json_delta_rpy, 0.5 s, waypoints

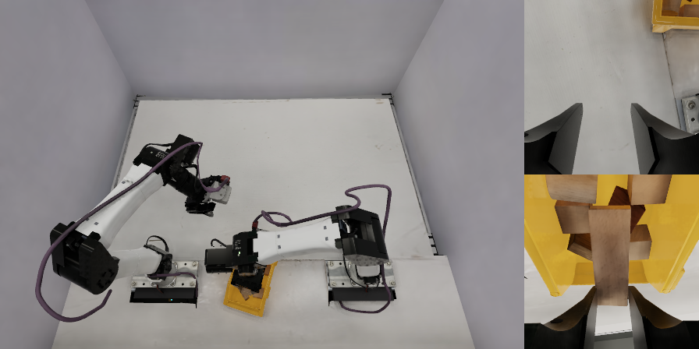R -50 43 90, -2 -2 -100, -26 -96 3, 30. L 168 145 175, -16 -62 -77, -97 25 0, 50. Camera -164 -6 964, 48 1 -88, 0 -100 -1

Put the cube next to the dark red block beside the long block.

{"right": {"position": {"x": 1.0, "y": -25.9, "z": 78.9}, "rotation": {"roll": 2.8, "pitch": -2.1, "yaw": 6.2}, "grip": 0.18}, "left": {"position": {"x": -40.3, "y": 1.4, "z": -8.4}, "rotation": {"roll": 0.4, "pitch": 0.3, "yaw": 0.3}, "grip": 0.53}}
